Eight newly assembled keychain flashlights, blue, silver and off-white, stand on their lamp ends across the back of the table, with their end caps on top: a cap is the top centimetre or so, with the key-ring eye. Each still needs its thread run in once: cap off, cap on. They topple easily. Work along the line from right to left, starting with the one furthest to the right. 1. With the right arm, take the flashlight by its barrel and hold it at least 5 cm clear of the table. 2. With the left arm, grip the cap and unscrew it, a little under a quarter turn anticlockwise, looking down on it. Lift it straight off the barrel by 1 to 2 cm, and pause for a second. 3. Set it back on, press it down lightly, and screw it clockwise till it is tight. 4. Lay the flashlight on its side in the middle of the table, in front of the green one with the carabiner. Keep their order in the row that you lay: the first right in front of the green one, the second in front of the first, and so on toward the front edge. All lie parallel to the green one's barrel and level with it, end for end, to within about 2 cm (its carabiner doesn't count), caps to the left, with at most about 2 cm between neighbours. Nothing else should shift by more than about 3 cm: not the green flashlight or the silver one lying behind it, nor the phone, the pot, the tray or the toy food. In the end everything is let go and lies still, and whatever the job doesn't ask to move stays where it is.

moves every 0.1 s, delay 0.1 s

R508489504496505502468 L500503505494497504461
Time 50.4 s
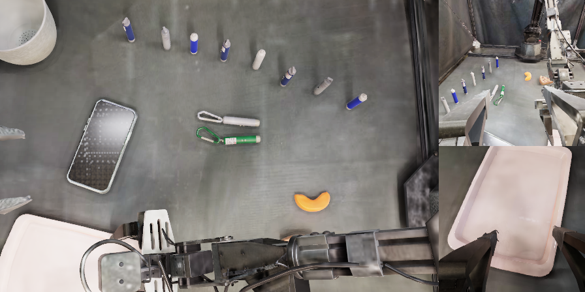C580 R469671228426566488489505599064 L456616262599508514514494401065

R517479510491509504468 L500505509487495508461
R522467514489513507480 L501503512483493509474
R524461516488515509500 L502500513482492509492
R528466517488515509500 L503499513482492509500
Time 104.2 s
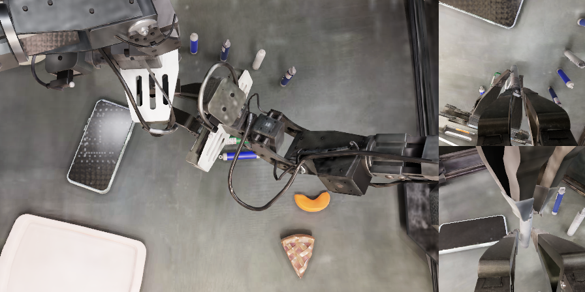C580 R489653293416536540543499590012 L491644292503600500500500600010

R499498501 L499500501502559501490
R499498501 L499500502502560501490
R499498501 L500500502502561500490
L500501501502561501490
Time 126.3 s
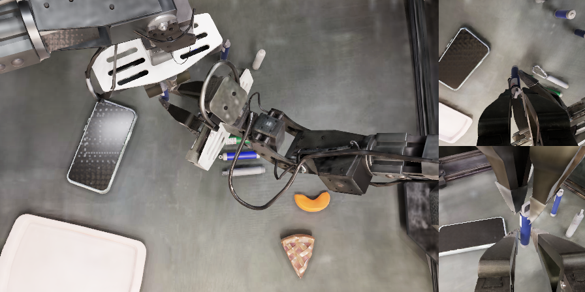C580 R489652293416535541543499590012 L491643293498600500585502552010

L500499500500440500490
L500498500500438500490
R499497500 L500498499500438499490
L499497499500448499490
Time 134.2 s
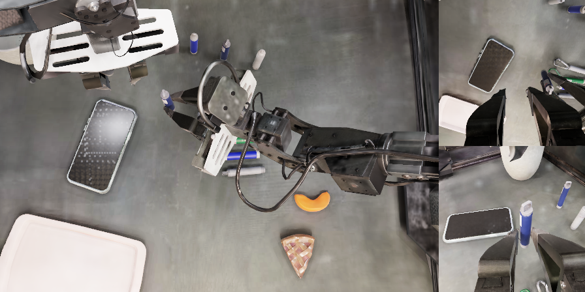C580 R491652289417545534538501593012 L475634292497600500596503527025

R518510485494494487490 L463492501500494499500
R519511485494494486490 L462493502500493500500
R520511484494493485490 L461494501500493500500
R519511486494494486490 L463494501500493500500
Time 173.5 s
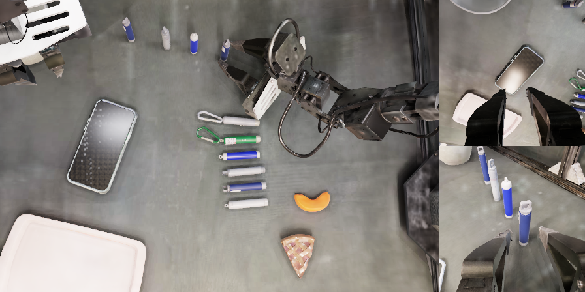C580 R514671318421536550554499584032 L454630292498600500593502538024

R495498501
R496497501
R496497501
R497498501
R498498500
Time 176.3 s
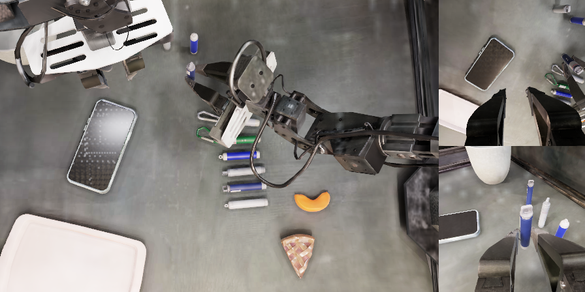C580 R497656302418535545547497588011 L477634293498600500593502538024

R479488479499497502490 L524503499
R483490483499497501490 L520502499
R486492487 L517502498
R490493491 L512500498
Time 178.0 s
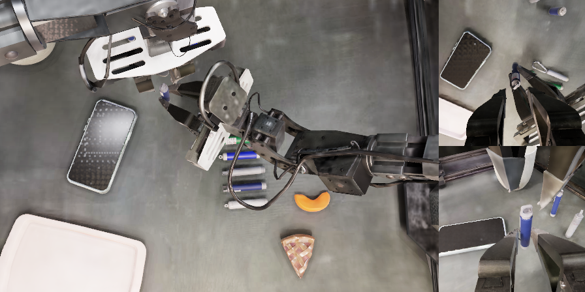C580 R489652293416535541544499590011 L490638293498600500593502538024

hold
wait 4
L500505500
L499508500
L497512501
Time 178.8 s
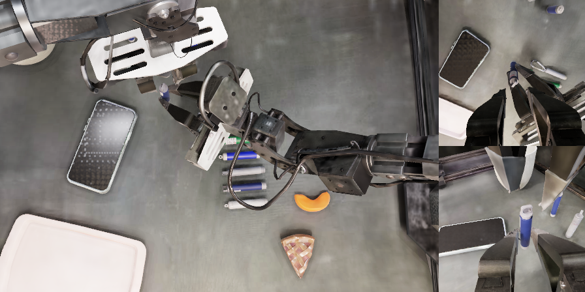C580 R489652293416535541544499590011 L491637293499600501593501538024

L496511500
L496510500
L496511500
L496512500
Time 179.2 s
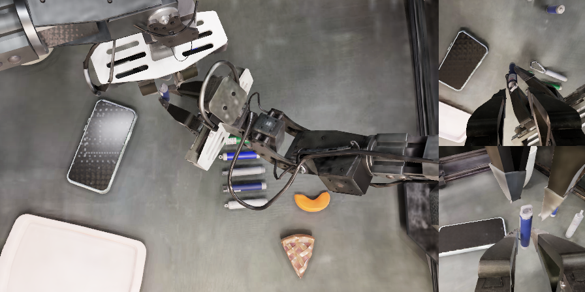C580 R489652293416535541544499590011 L491640293499600501593500538024

L496512500
L496510500
L496507500
L495506500
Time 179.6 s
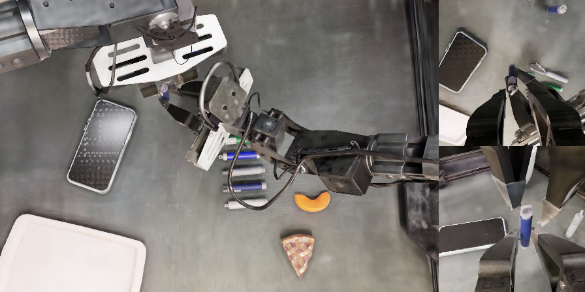C580 R489652293416535541544499590011 L492642293500600501593500538024

L496504500
L496505500
L495505500
L496504500
L498502500
L499501501
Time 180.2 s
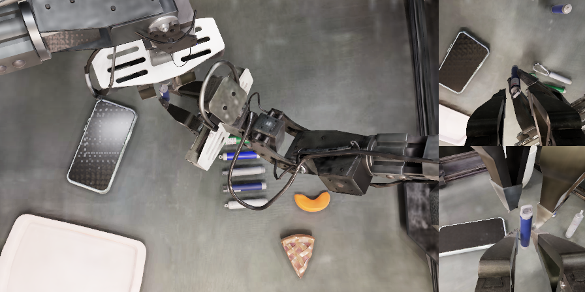C580 R489652293416535541544499590011 L491643292498600500593502538024

hold
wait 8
L500500500500499500475
L500500499500500500475
L500501500500500500487
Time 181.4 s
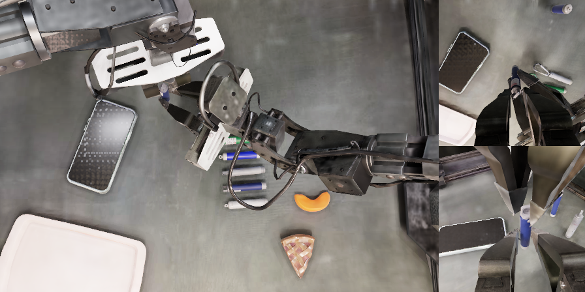C580 R489652293416535541544499590011 L491643292498600500593502538012

L500500499500500500490
L500501500500480500490
L500501499500460500490
L500500500500445500490
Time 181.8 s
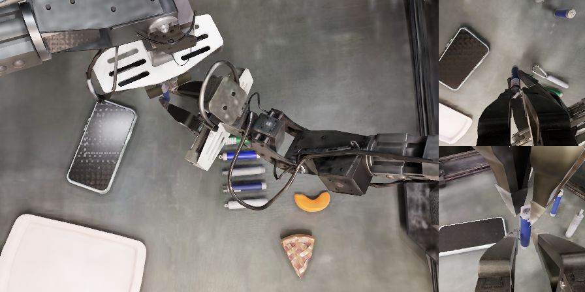C580 R489652293416535541544499590011 L491644292498600500586501552010

L500499499500440500490
R500497501 L499499500500438500490
R500498501 L500498499500438499490
R500498501 L499499499500448499490
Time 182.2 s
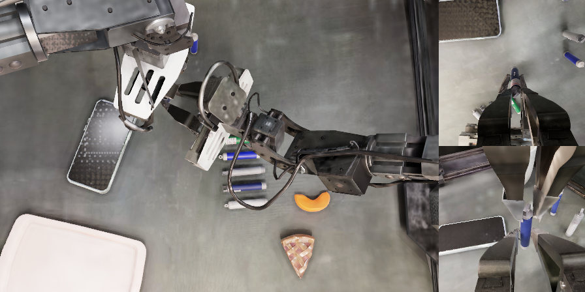C580 R489653293416536541544499590011 L491644293497600500525500597010

L499498499500459499490
L499497499500477500490
L500495499499491500490
L500489499
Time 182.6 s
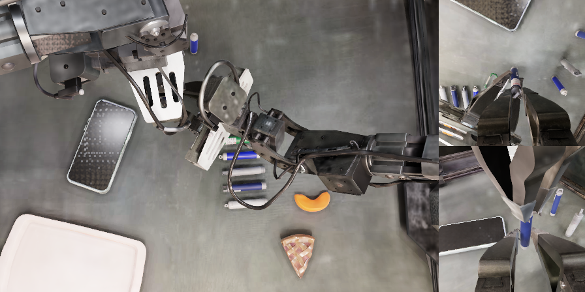C580 R489653293416536541544499590011 L491644293498600500480499598010

L500483500
L500485500
L501489500
L502492500
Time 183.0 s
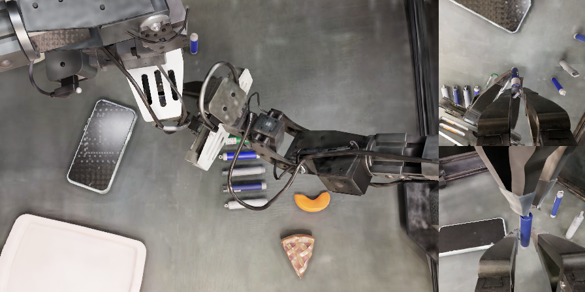C580 R489652293416535541543498590011 L490641292496600499479500598010

L503492501
L503492500
L503492500
L502493500
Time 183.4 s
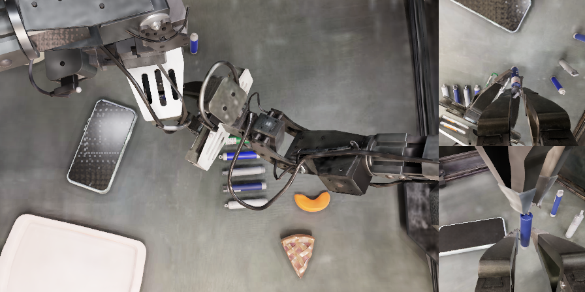C580 R489652293416535541543498590011 L491641292497600499479500598010

L501495500
L500496500
L500497500
L500498500
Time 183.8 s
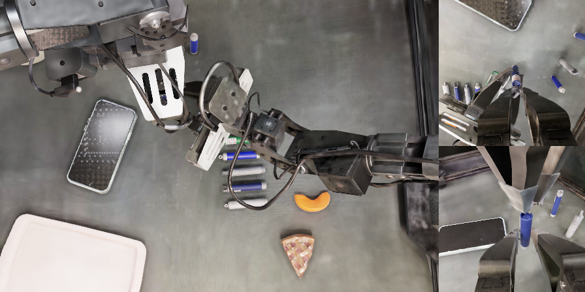C580 R489652293416535541543498590011 L491640292497600499479500598010

hold
hold
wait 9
L499505499
L498508499
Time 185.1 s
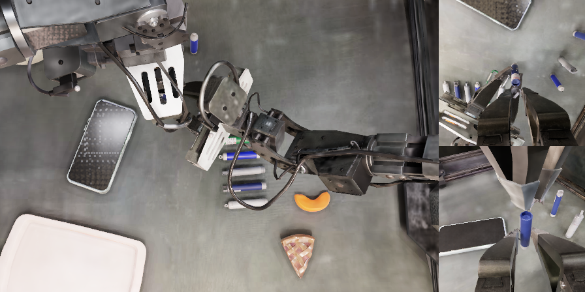C580 R489652293416535541543498590011 L491639292498600500479500598010

L498508499
L498506499
L499507499
L498508499
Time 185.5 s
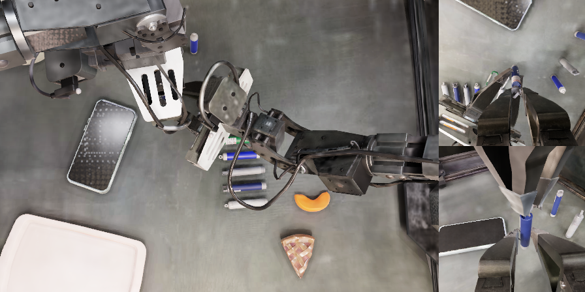C580 R489652293416535541543498590011 L491641292498600500479500598010

L498508500
L499508500
L499508500
L499507499
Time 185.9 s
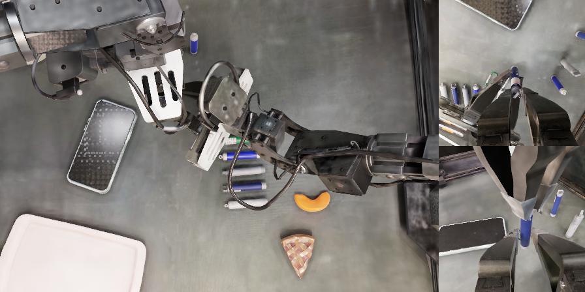C580 R489652293416535541543498590011 L491643292499600500479500598010

L499507499
L499506499
L499506499
L499506499
L498506500
L499505499
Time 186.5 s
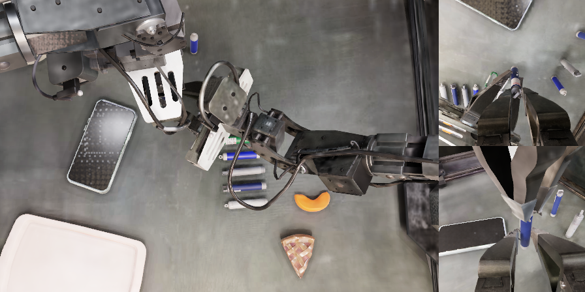C580 R489652293416535541543498590011 L491643292499600500479500598010

L499505499
L499504499
L499504499
L499504499
L499504500
L499503500
L499503500
R499498500 L499503500
L499503499
L499502500
hold
L499502500
L499502500
L499502499
L499502499500513501490
L499502500500524501490
L499502500500542501490
L500501501500554500490
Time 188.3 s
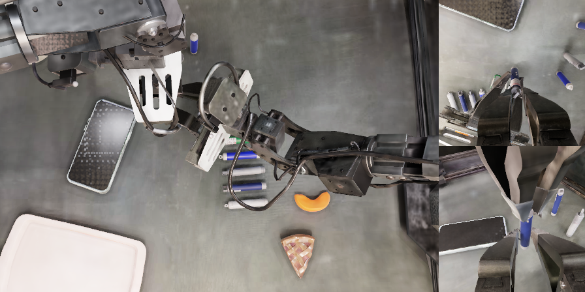C580 R489653293416536541543499590011 L491644292499600500500500600010

L499502501500560501490
L500501501500561501490
R500498501 L500501501500561501490
L500501501500561501490
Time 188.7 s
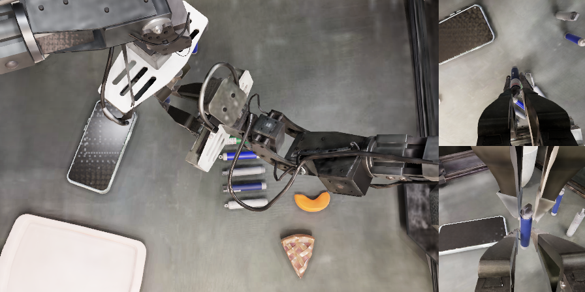C580 R489653293416536541543499590011 L491644292499600500569501572010

L499502501501548501490
L500502501501536501490
L500502502501519501490
L500502502501509501490
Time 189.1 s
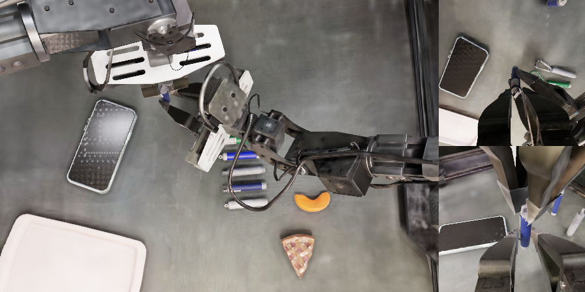C580 R489653293416536541543499590011 L491644292499600500597501525010

L500501501500503501490
hold
L500502502
L500502502
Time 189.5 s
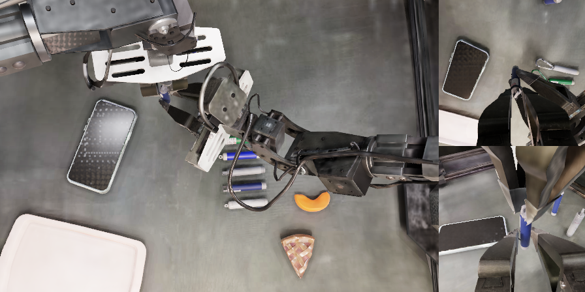C580 R489653293416536541543499590011 L491644292499600500598501521010

L500501502
L500502501
hold
L501501501501502500516
L501501501501502500516
L501501501501501500513
R499503498 L502500501
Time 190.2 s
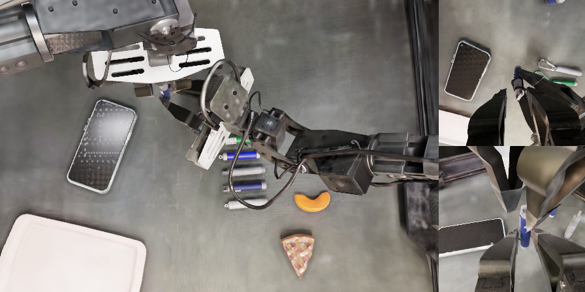C580 R489651294416534542544499590011 L490645292497600500598503520024

R500504498 L502497500
R500504498 L501497501
R500505498 L501497500
R499503498 L500490500
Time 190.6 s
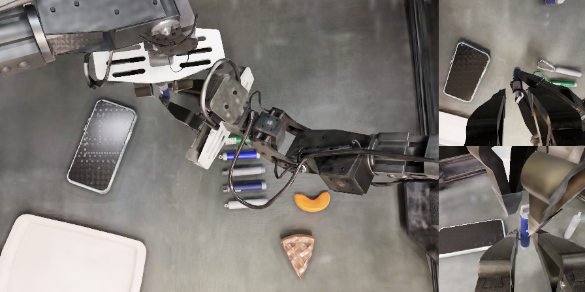C580 R489651294416534542544499590011 L490645293497600500598502520025

R499503498 L500482500
R500503498 L489473500500498499500
R500503498 L480466502501495498500
R500503498 L482470501501496498500
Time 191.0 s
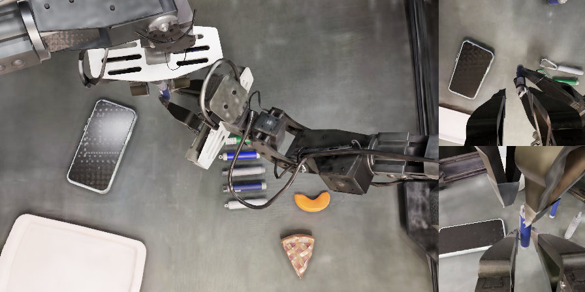C580 R489651293416534541544499590011 L488641292496600500598504520025

R506505491496497495490 L473479502501494498500
R511507484493494491490 L465488502500494499500
R514505481492493490490 L464488503500493499500
R517502480492493489490 L462489503500493499500
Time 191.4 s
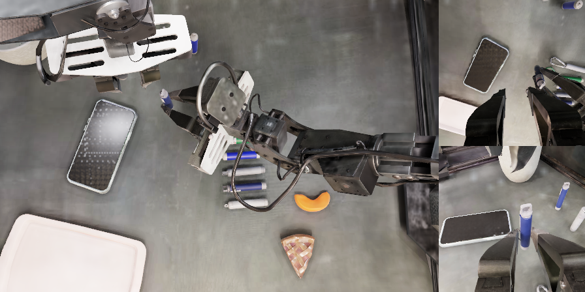C580 R490653290417542536539501592011 L479635292497600500597503525025

R519504480492494488490 L460489502500493499500
R518504482493494489490 L462490502501493499500
R519505481493494488490 L462491501500493499500
R519504479493493487490 L460491501500493499500
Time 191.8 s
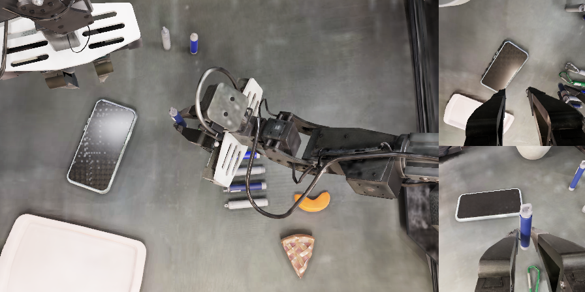C580 R495655283421556524532504595011 L465632292497600500595503531025

R519504481494494487490 L462492502500493499500
R520506477494493485490 L476495502500495500500
R521505473493491483490 L490498501
R521504470493490482490 L497500500
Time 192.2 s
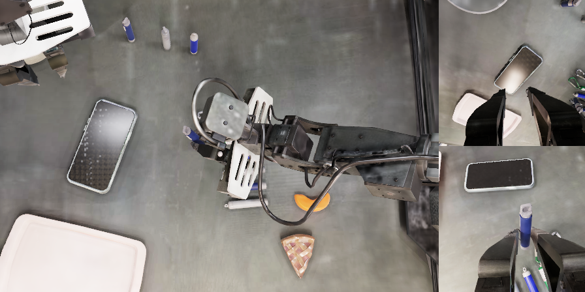C580 R502658276431571513526507596011 L455630292498600500593502537025

R520502470493490482490
R520502470495490481490
R520503471496490480490
R519501472497491480490
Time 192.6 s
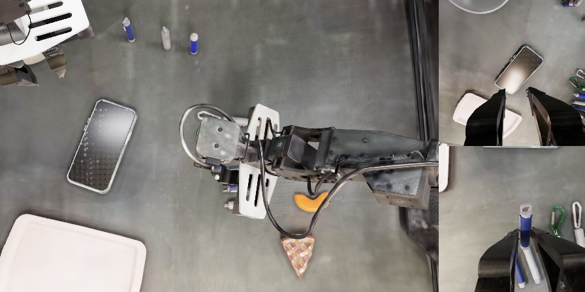C580 R509660267447585501517509598011 L455630292498600500593502537025

R520503474498491480490
R519504475499491479490
R519506476500491478490
R518508476501491478490
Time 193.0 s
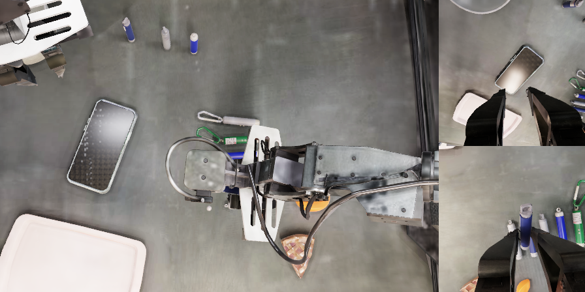C580 R517661256473596494507508599011 L455630292498600500593502538025

R518508477501491478490
R517511480502491478490
R515514482503492478490
R512518487504494477490
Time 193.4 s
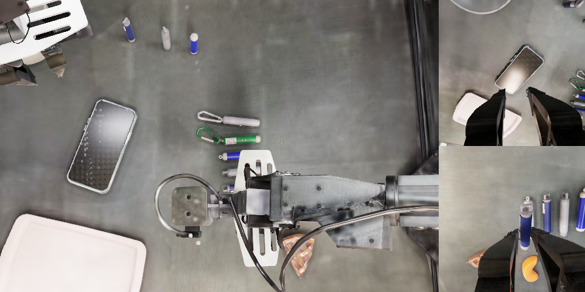C580 R523664249499600494497506600011 L454630292498600500593502538025

R510518490504495478490
R506513495503497485490
R504512498502499488490
R502511499502499490490
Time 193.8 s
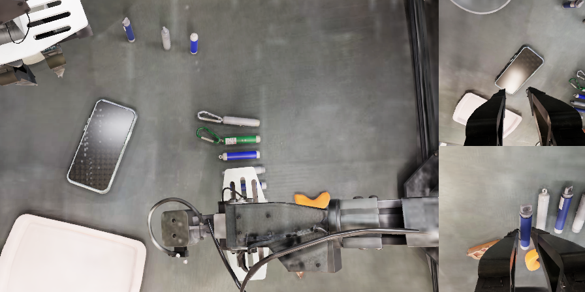C580 R526669246520598499492503600011 L454630292498600500593502538025

R503512499503499490490
R502510498502499491490
R502506498502499494490
R502506499501500496490
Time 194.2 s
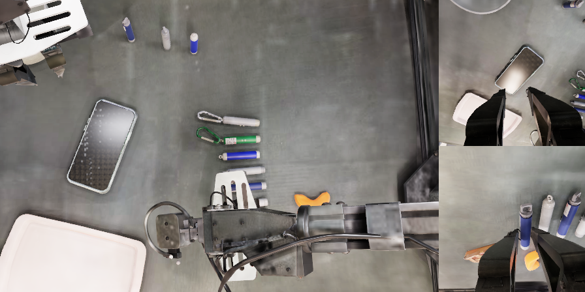C580 R526674246532595502491501600011 L454630292498600500593502538025

R501507500
R501508499
R501507500
R501504500
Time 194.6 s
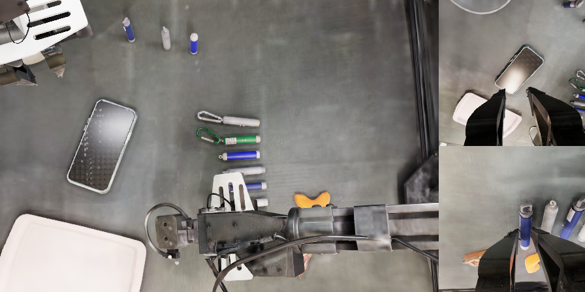C580 R526676246534594502491501600011 L454630292498600500593502538025

R501502500
R502501500
R502501500
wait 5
R501501500500500500514
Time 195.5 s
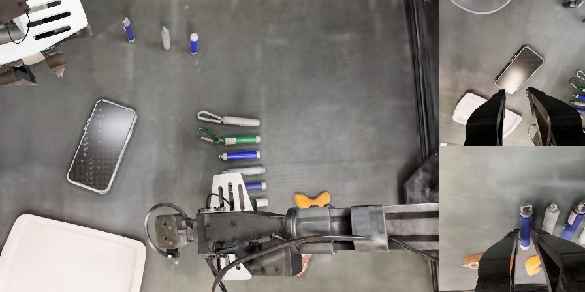C580 R526677246534594502491501600011 L454630292498600500593502538025

R501501500500500500507
R501488500499500506505
R500476500499500512500
R498469503499501519500
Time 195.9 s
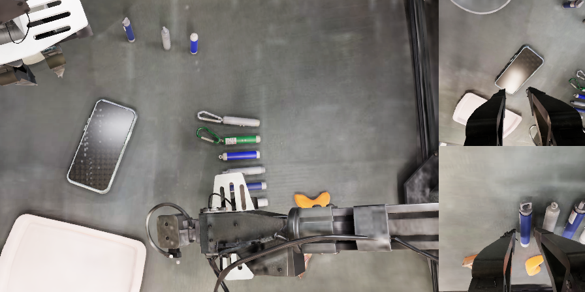C580 R526676246531595502491501600019 L454630292498600500593502538025

R496469506498502522500
R496475513499504523500
R495479520499506523500
R494486527500509523500
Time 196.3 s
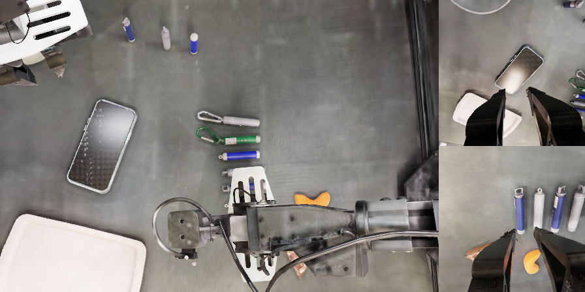C580 R525667247507600500493500600019 L454630292498600500593502538025

R493491531500510522500
R493495534500510522500
R492497536501511522500
R492499537502511521500
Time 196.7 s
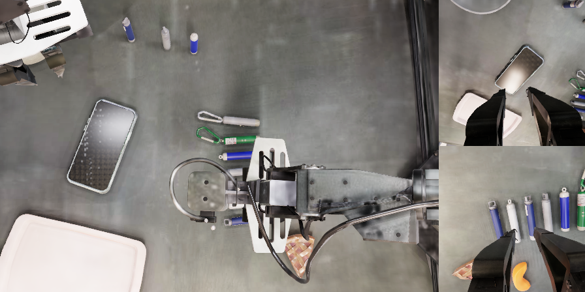C580 R522664257481598501504500600019 L454630292498600500593502538025

R492500537503511521500
R492500539503511521500
R492500540504511521500
R493499542504511520500
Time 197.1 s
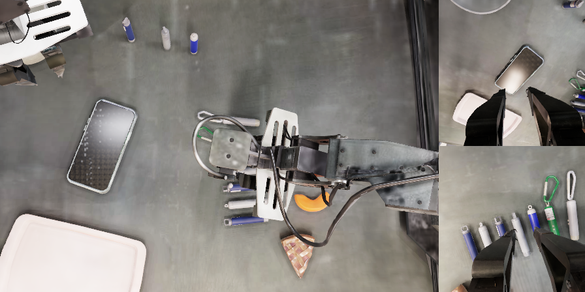C580 R519665269458591507517500599019 L454630292498600500593502538025

R493499542505510520500
R493499543506511520500
R493501544507511520500
R494504545507511519500
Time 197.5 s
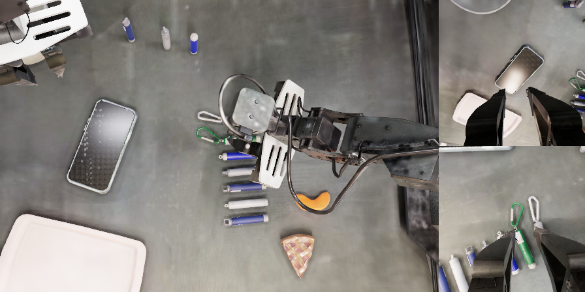C580 R515663283439577519529500596019 L454630292498600500593502538025

R494504545507510519500
R498504531505506512500
R497503530506506512500
R497504531506507512500
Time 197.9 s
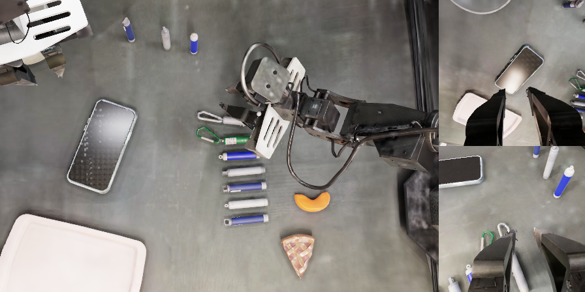C580 R513664296427561531538500592019 L454630292498600500593502538025

R498504528505506511500
R500504527505506509500
R500503523505505508500
R499503522505505508500
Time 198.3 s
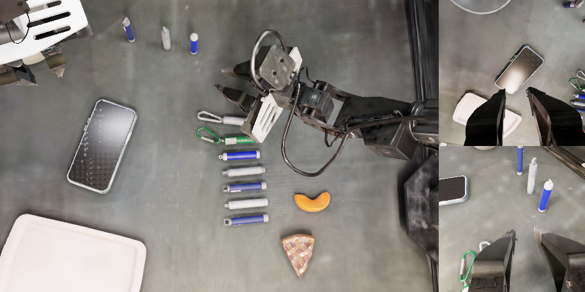C580 R511664305422550538544500590019 L454630292498600500593502538025

R498500519504504507500
R499500518504503506500
R500498514503502504500
R500499512503502503500
